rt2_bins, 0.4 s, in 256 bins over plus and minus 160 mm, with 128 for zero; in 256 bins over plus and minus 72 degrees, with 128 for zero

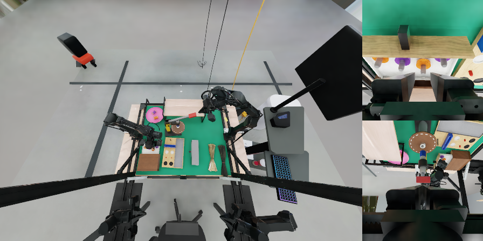R 65 -111 397, -7 74 -67, -100 -10 0, 0. L -135 284 75, -56 2 -83, -1 -100 -2, 25. Camera -281 18 1024, 41 0 -91, 1 -100 0

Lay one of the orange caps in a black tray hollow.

0 128 128 128 128 128 128 255 128 128 119 128 128 128 169
